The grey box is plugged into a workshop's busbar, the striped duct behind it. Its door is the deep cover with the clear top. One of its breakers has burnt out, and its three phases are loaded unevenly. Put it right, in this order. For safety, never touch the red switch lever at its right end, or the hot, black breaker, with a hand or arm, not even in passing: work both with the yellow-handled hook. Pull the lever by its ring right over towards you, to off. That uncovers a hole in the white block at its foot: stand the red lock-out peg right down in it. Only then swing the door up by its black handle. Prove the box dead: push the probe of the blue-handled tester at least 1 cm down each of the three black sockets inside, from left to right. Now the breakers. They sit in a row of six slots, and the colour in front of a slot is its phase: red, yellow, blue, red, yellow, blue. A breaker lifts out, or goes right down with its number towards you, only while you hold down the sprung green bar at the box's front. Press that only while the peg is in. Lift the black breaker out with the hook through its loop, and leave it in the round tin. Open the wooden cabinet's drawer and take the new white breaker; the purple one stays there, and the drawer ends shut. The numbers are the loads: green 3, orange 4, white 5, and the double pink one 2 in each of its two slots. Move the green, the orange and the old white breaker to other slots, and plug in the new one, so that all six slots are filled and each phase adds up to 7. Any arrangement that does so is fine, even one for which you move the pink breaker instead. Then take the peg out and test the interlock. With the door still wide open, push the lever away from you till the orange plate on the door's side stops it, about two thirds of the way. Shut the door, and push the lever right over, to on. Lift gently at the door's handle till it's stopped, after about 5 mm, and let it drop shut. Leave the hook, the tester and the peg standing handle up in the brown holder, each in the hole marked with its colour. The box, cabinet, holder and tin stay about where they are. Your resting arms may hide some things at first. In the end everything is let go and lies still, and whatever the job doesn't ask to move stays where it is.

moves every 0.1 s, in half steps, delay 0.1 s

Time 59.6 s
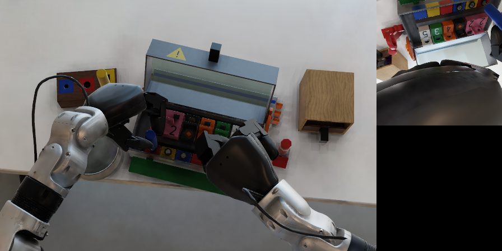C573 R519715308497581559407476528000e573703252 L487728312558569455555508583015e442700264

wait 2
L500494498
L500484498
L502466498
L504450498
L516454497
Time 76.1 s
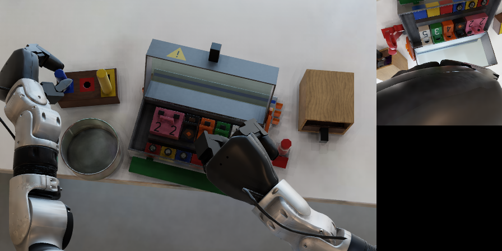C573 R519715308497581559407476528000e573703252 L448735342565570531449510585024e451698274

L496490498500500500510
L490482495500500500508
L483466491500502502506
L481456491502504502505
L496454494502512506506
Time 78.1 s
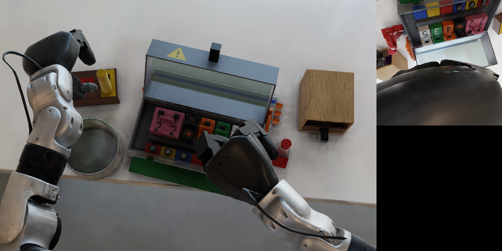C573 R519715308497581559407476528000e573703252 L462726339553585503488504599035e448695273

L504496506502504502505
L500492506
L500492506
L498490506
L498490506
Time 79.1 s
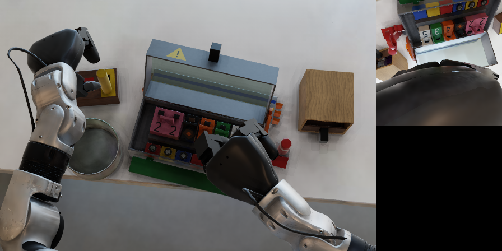C573 R519715308497581559407476528000e573703252 L463725340552585502490503599035e449695274

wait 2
L504508500
L508514499
L516528501
L520540501500498502500
L516538499
L508528497
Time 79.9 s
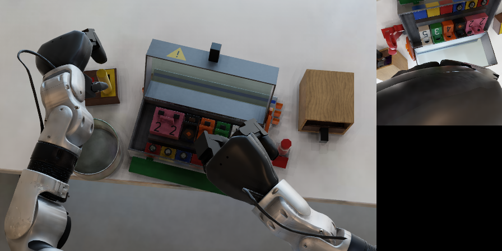C573 R519715308497581559407476528000e573703252 L466729340552585504490502599035e451697274

L504518496498500502463
L504514496498500500463
L504510496498500500476
L504510496498500500489
L504510494496502500489
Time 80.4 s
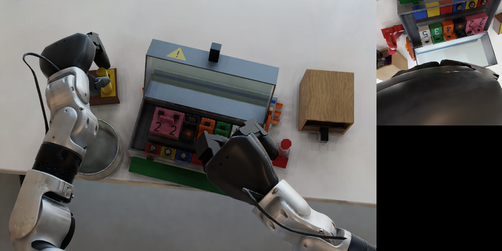C573 R519715308497581559407476528000e573703252 L466730341552585504489501599015e452697275

L504510494496502500489
L504510494
L502508496
L502506496
L502504496
L502494494
L502484494
L502470496
L500458500
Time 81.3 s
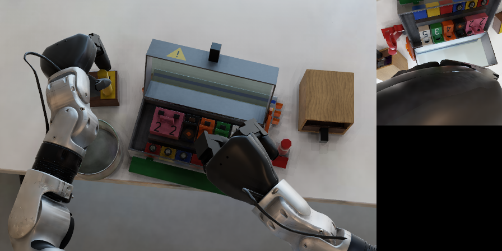C573 R519715308497581559407476528000e573703252 L467730340552586502490504599015e452697275

L500448504
L500442504
L500446506
L500452504
L500468504
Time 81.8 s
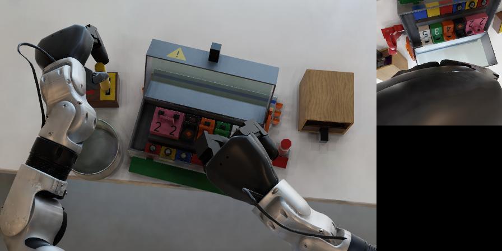C573 R519715308497581559407476528000e573703252 L467721339552585501490505599015e450694275

L498478504
L498484506
L498484506
L498484506
L498484506
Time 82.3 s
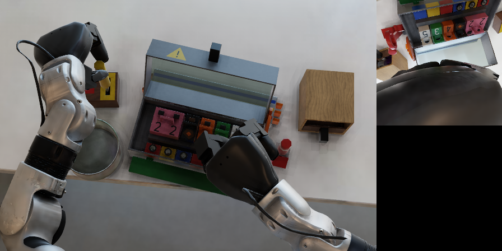C573 R519715308497581559407476528000e573703252 L467720339552585501490505599015e450693276

L498488504
L498492502
L498496502
hold
hold
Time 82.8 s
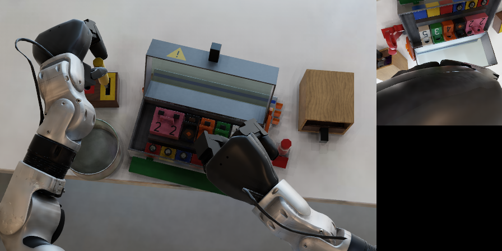C573 R519715308497581559407476528000e573703252 L467718340552586502490503599015e450692276

hold
hold
R496516496 L511490487500504496490
R491530491500502500500 L525480476497508490490
R487550487 L543470459497514482490
R485560485 L553468448495516478490
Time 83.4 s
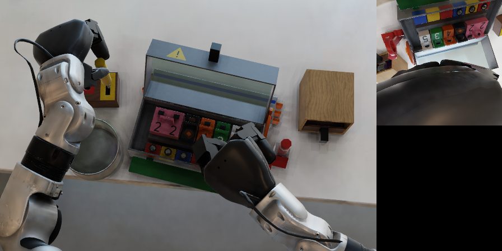C573 R518718307496581558407475529000e572705251 L469715338554584501493503600015e448692275

R485566483502502500500 L558466442494518476490
R489544489 L542476461495512482490
R489542489 L541484459497512482490
R487548485 L547486451497514482490
R485562481500500498500 L558480440497518478490
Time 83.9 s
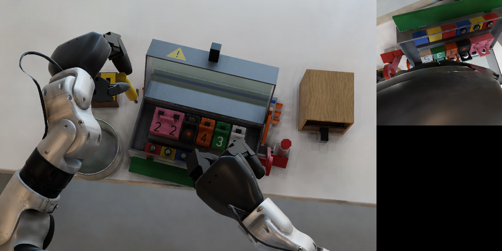C573 R516730304497581559408475530000e568710246 L479709328564576494504505600015e446694273

R489542487 L539486459497514484490
R489540487e490504505 L543496459497514484490
R487540485e491504509 L549504455497514484490
R487538485 L545504457499512486490
R491540489 L536512468499508490490
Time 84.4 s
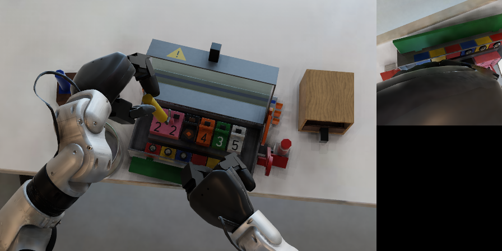C573 R514739302498580559408476531000e565713245 L489706319572568486515504599015e446697271

R491540491498500500500 L530522474499508492490
R493532492 L521522481498506494490
R495528492e493500512 L511522487
R495528492e495498516 L508522493
R495524492 L506520494
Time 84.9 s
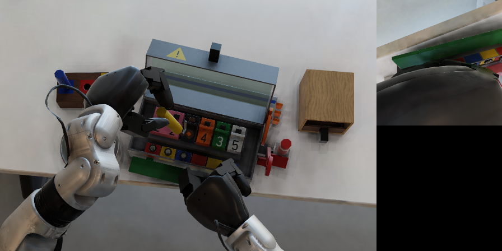C573 R513746301499580559408476531000e562714245 L493709316574565484519503598015e448700269

R497524490 L504514496
R493518492 L502512496
R496518494 L502512496
R495522492 L502510494
R495524490e493500510 L502510494
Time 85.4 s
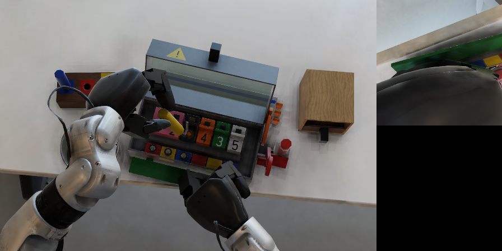C573 R513749301498580560408475531000e561715247 L493710315574565484519502598015e448701269

R497524490e495498512 L502508496
R497522488 L502504498
R499520488
R499518490
R497516490494498498500
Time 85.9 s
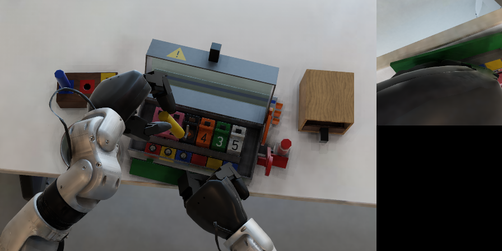C573 R513751301498579561409474531000e560715248 L494711315574565483520503598015e448702268

R497514490
R499514490
R497512490
R497512490
R499510492
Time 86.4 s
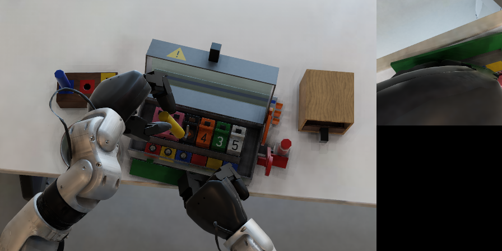C573 R513751301498580560409474531000e560715248 L494711315574565483520504598015e448702268

R500506494
R500506494
R500506496
R500504496
R500504496
R500504496
R500504496
R500504496
R500504496
R500504496
R500504496
R500504496
R500504496
R500504496 L500502504496502502490
R500504496 L503504510490506503490
R500504496 L505506520478510505490
R500504496 L508510524468514506490
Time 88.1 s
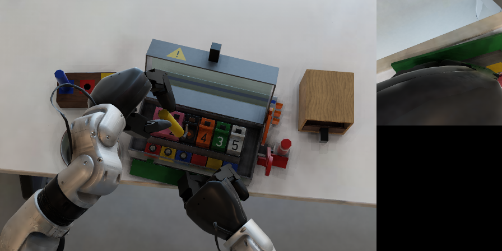C573 R513752301498580560409474531000e560715248 L494711316573566480521507598015e449700270

R500504496 L508514524466514506490
R500504496 L507518522468512506490
R500504496 L507516522472510506490
R500504496 L507514522474508504490
R500504496 L505510520480506503490
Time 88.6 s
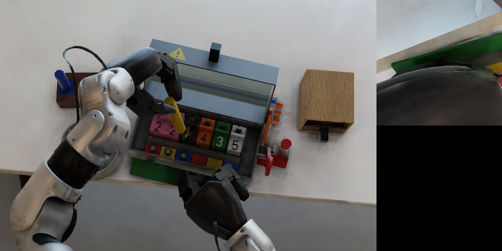C573 R513752301498580560409474531000e560715248 L495714322567563460528528592015e454694277

R500504496 L505506516486506501490
R500504496 L505500516492504501490
R500504496 L507496520
R500504496 L507492516502500498490
R500504496 L505492512506498496490
